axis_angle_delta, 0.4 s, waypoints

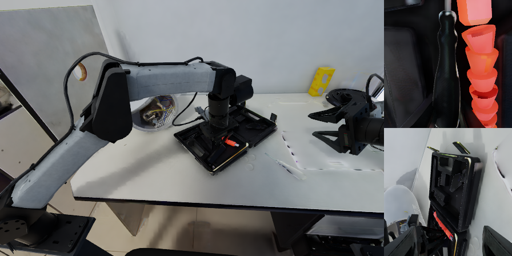R 271 -278 135, 75 50 -44, -25 -41 -88, 56. L 301 -23 24, 7 -5 -100, 56 -83 9, 19. Camera -86 6 413, 76 12 -64, 11 -99 -6

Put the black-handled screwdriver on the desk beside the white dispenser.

right position: 0.0 0.0 0.0; gripper: 5.5
left position: -0.2 0.5 5.6; rotation: -0.61 -0.42 -0.67 4.1; gripper: 0.0
